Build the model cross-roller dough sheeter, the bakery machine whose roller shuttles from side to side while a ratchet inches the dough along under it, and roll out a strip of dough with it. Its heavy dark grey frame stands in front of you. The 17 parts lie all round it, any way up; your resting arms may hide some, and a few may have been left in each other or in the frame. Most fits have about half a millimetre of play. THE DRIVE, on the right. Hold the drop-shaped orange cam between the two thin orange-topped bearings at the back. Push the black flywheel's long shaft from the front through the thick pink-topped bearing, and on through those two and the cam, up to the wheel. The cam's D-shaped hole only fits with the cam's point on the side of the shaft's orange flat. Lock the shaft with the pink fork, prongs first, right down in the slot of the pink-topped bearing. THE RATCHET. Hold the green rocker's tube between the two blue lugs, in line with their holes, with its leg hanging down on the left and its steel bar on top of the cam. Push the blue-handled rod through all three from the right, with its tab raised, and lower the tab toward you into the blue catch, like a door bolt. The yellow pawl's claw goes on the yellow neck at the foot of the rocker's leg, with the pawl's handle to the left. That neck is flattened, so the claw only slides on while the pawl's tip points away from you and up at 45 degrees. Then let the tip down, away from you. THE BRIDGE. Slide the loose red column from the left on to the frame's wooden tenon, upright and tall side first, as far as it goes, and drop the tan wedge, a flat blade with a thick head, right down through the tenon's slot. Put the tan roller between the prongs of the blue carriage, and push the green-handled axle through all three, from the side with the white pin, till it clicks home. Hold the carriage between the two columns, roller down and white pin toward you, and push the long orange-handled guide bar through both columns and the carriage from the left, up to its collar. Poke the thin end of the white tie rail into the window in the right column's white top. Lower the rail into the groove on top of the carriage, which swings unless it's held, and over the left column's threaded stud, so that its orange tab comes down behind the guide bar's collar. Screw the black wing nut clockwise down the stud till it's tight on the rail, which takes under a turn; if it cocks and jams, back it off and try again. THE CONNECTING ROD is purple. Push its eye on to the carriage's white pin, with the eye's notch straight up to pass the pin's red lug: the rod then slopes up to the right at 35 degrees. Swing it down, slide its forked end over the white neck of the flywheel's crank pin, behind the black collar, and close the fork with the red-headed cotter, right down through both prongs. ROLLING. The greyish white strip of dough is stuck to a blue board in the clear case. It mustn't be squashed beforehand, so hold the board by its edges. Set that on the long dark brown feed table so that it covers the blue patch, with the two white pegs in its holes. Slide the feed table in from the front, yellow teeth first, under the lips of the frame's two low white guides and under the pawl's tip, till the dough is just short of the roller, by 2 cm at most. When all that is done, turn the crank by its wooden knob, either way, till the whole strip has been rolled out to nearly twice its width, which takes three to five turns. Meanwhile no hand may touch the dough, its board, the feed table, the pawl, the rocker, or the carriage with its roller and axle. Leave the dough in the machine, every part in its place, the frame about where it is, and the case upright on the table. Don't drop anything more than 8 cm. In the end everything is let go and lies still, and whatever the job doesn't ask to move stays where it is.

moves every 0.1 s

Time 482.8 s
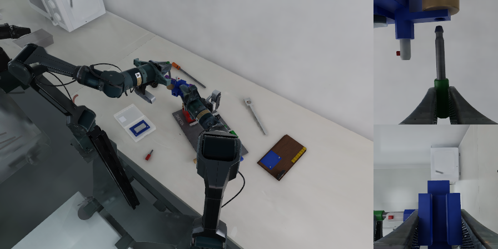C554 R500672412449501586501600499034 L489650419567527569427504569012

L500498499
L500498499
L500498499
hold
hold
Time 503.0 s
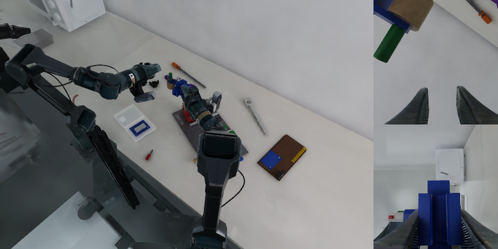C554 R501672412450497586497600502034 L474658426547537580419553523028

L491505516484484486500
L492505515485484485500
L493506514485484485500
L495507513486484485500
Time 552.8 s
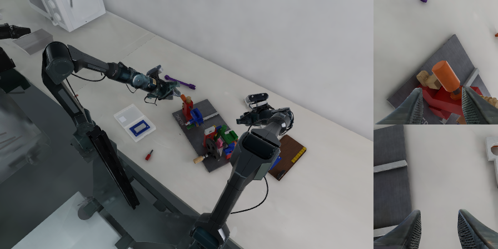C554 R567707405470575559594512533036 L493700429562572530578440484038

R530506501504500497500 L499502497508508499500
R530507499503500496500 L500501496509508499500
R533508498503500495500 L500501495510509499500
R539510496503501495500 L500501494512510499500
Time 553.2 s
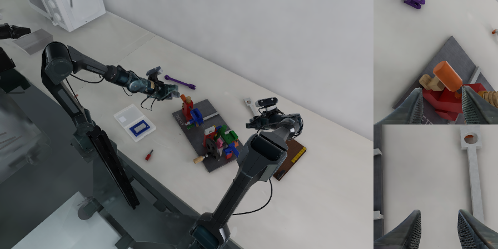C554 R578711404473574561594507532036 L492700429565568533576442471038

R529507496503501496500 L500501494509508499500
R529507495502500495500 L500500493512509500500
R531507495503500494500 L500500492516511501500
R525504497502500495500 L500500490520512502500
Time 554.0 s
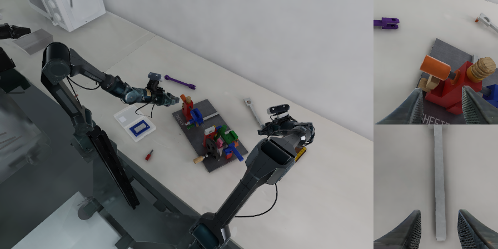C554 R590716402478574564595502531036 L492699424571557541566464435038

R501497502 L504500481521511507500
R501498501 L508502473519511509500
L510505467518511512500
L511508463513510512500
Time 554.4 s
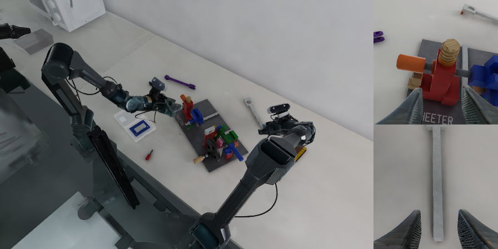C554 R590715402479574564595501531036 L495699415572554543559485420038

L511507465508508510500
L510506469505507508500
L508505474503506506500
L507505478502505505500
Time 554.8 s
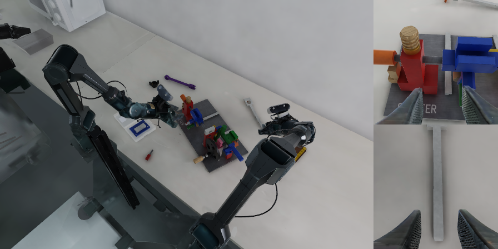C554 R590715402478574564595501531036 L498700406571557541553495416038

L506504482500504504500
L505504484500503503500
L504504486500503503500
L504505486499503503500
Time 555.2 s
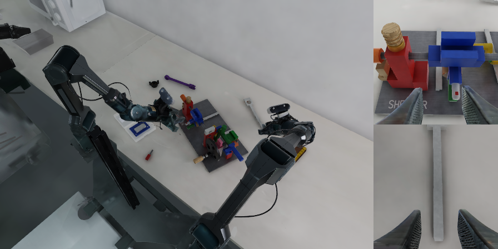C554 R590715402478574564595501531036 L499700402570559540551497414038

L504505487499502503500
L504505486499503502500
L503505486499503502500
L503504490499502502500
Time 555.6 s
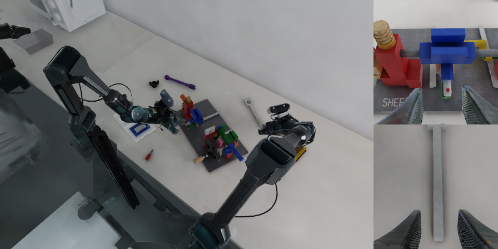C554 R590715402478574564595501531036 L499701400570560539550498413039

L502504493
L502503494
L502504494
L502503494
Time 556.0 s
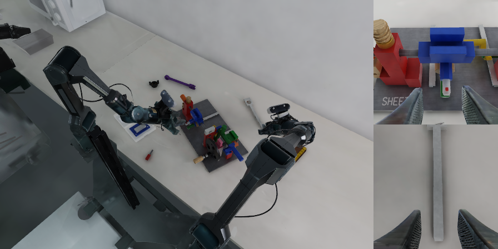C554 R590715402478574564595501531036 L499701399569561539550498414039

L502503494
L502503495
L501502497
L501502498
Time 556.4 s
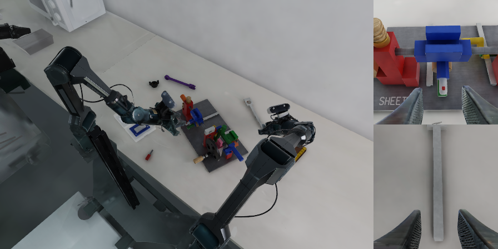C554 R590715402478574564595501531036 L500701398569561538550498413039

L500501498
hold
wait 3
R498507506
R495514512
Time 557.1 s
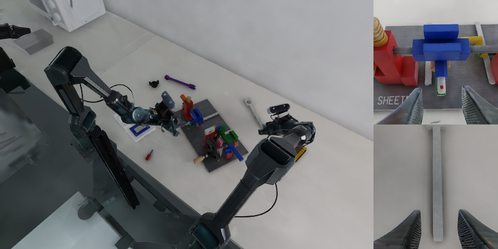C554 R590716402478574563595501532036 L500701398569561538549498413039

R497513511
R496513513501501499500
R498511513502502499500
R500510513502502499500
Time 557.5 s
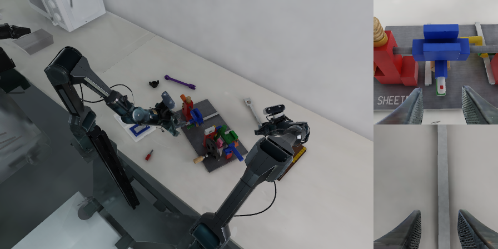C554 R588721405477574563595502532036 L500701398569561538549498413039

R501509512
R501507511
R500505510
R500505509
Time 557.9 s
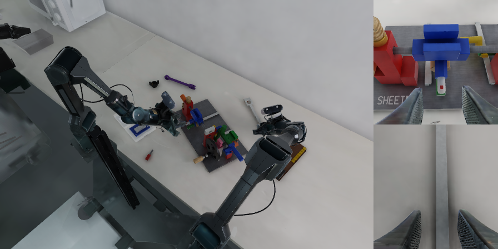C554 R587724408477574563595502532036 L500701398569561538549498413039

R500505509
R501505509
R501503508
R502501506
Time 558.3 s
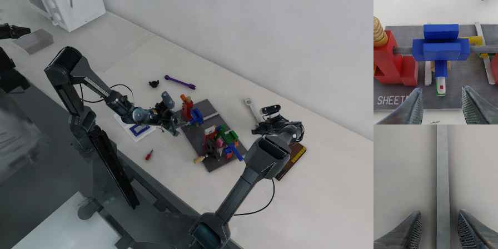C554 R587726410477574563595501533036 L500701398569561538549498413039

R502499504
R503498503
R503498503
R503499503
R502499503
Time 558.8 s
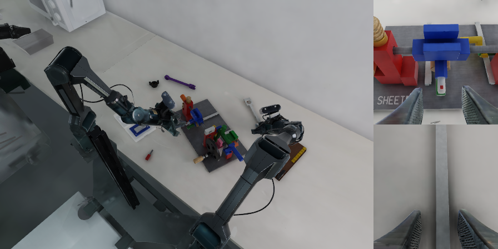C554 R587726410478574563595501532036 L500701398569561538549498413039

R501499502
hold
hold
hold
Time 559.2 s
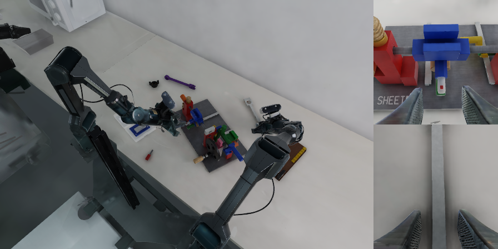C554 R588726411479574564595500531036 L500701398569561538549498413039

hold
R500500500500500500463
R500500500500500500463
R500500500500500500478
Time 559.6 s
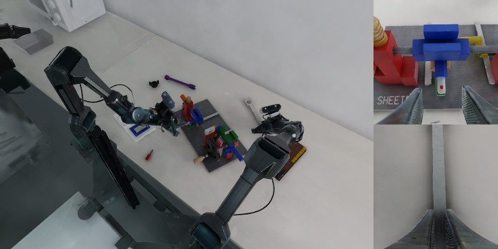C554 R587726411479574564595500531011 L500701398569561538549498413039

R500500500500500500489
R500500500500500500489
R500500500500500500489
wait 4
R498491498
R495481497
R486471497500499499490
R479463499
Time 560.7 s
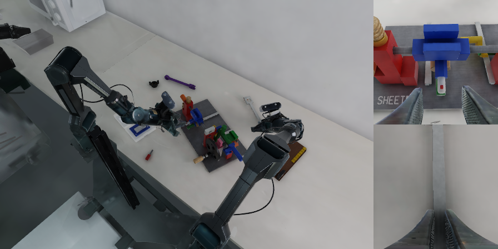C554 R586721410479574564595500530011 L500701398569561538549498413039

R463460500500498497490
R452461500501500497490
R451465499502501497490
R457470498503502498490
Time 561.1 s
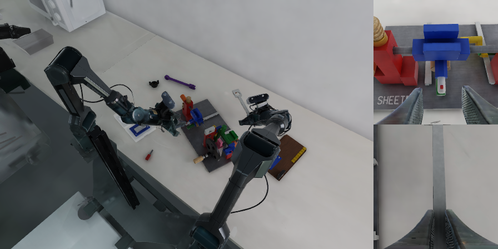C554 R570710411480574564595498532012 L500701398569561538549498413039

R462472498503504499490
R464475497503503500490
R463476497503502501490
R462477497503501501490
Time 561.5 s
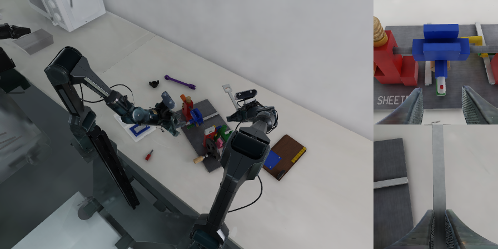C554 R558703410481572566595497530012 L500701398569561538549498413039

R460478496503500502490
R460479496503499502490
R459481496502498502490
R459483495502496501490
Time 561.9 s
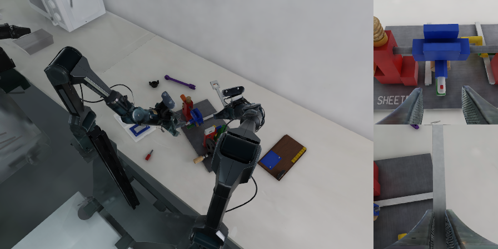C554 R544697409478570567595499533012 L500701398569561538549498413039

R458484494502495501490
R458485493502495501490
R458487492502494502490
R459489490502494502490
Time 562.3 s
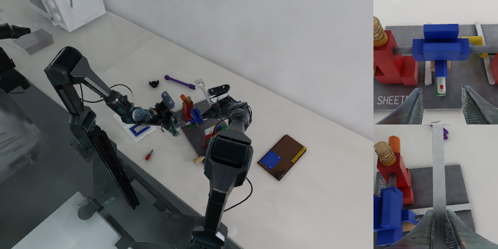C554 R529694408472569567592500539012 L500701398569561538549498413039

R463491490501494501490
R473492492501495500490
R481497491501496500490
R485501488501496500490
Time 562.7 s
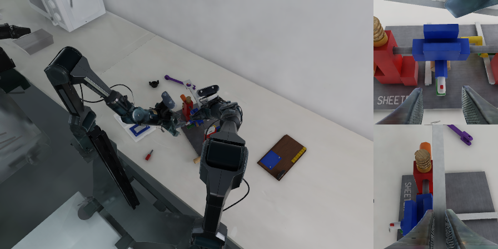C554 R520693405467569565590502544012 L500701398569561538549498413039

R488503487501497499490
R491501490502497499490
R496501492
R500502494
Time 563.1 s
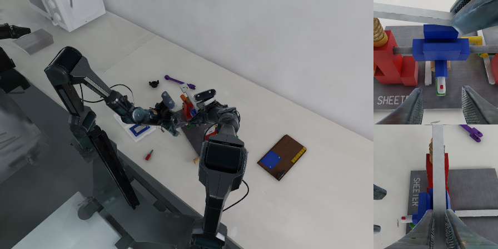C554 R517695402465568564588502547012 L500701398569561538549498413039

R502503494
R503504493
R505504493
R506504494
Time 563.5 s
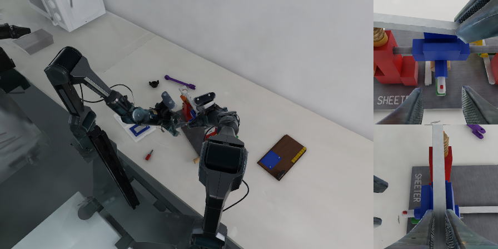C554 R517697401465568564588501547012 L500701398569561538549498413039

R506501496
R505499497
R504499497
R504499497
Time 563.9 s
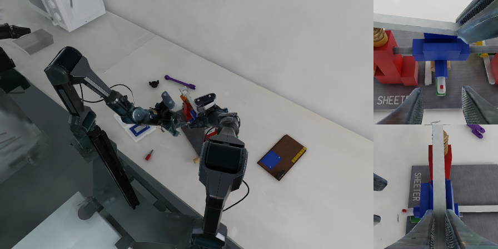C554 R517697400465568565588501547012 L500701398569561538549498413039

R504499497
R504498497
R504498498
R503498499
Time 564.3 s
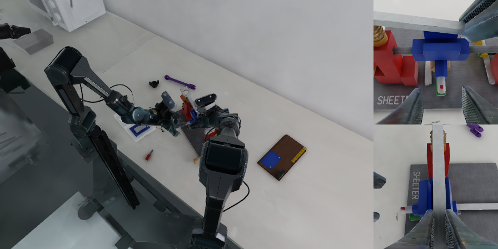C554 R518697400465568565588501547012 L500701398569561538549498413039

hold
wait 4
R499501500
R499501500501499500490
hold
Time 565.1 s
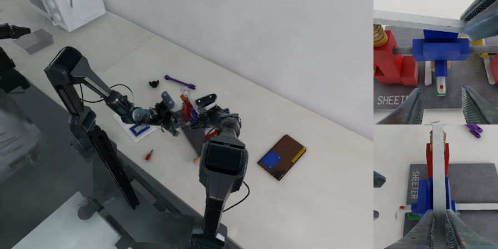C554 R518697400465567565588499548012 L500701398569561538549498413039

hold
hold
hold
hold
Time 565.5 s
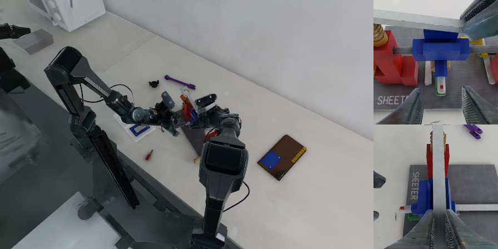C554 R518697400465567566588499547012 L500701398569561538549498413039

hold
hold
hold
R499502499
R499502498500500499490
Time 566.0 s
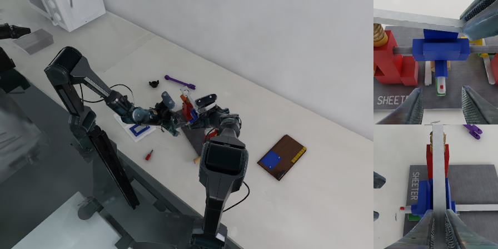C554 R518697400465567566588499547012 L500701398569561538549498413039

R500501499
R500500500
R501499498
R503500496
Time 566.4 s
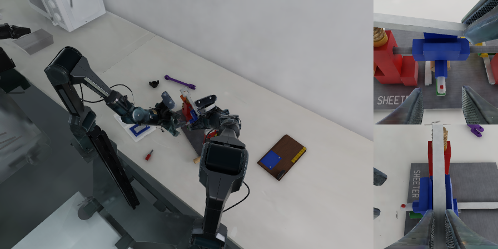C554 R518698399465567565588500548012 L500701398569561538549498413039

R504500494
R505500494
R505500493
R505500493
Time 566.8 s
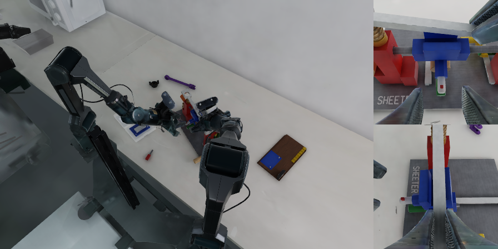C554 R519698397466567566588499547012 L500701398569561538549498413039

R504500492
R504500492
R502500494
R501500496
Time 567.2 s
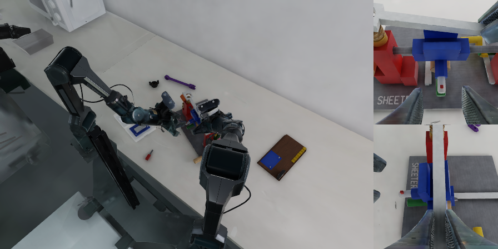C554 R521698395466567566588498547012 L500701398569561538549498413039

R500500498
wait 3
R500500500499500500490
hold
hold
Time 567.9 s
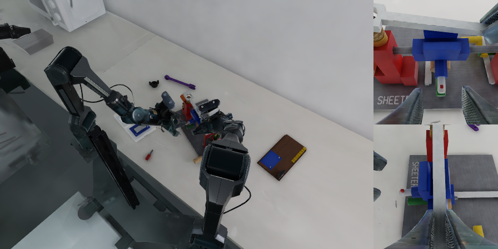C554 R521698395466567566588499547012 L500701398569561538549498413039

R500500501497500499490
R500501501496500498490
R500502501495500498490
R499503501495500497490
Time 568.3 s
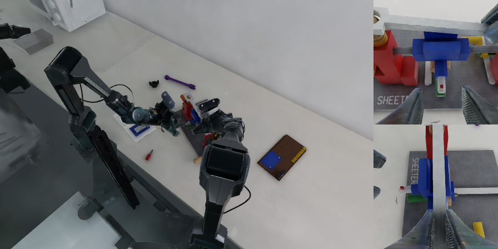C554 R521698394467570563588500547012 L500701398569561538549498413039

R499503501497500497490
R500503501
R501503501
R501503501
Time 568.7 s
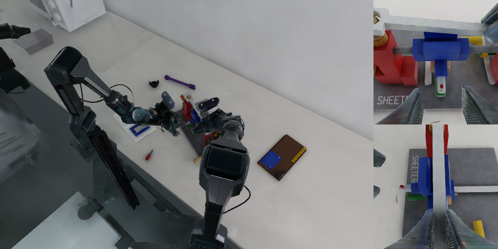C554 R521698394468572562588500547012 L500701398569561538549498413039

R500502501
R500502501
R500502501
R500502501
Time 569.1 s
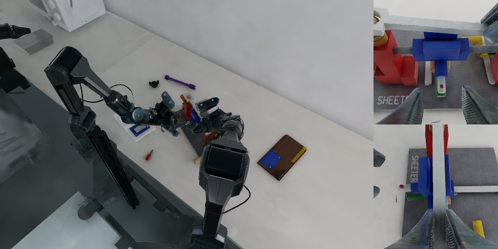C554 R521698394468572562588499547012 L500701398569561538549498413039

R500502500
hold
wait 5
R499501501501500501490
R499500501502500501490
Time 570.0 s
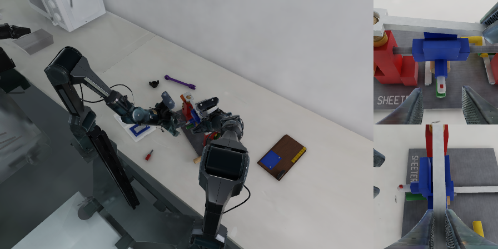C554 R521699395468572562588499547012 L500701398569561538549498413039

R499499501503500502490
R499499501504500503490
R499499501503500502490
hold
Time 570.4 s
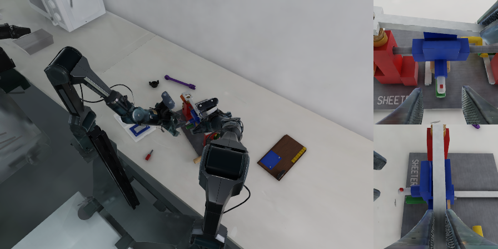C554 R520698395467569564588497548012 L500701398569561538549498413039

hold
hold
hold
R502500499
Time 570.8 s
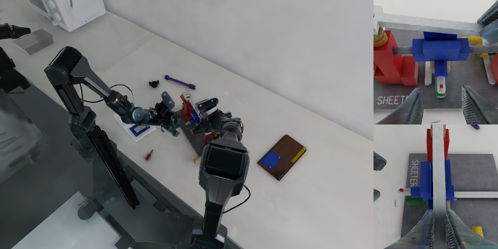C554 R520698395467569565588497547012 L500701398569561538549498413039

R502500499499501501490
R502501499
R502501499
R502500499
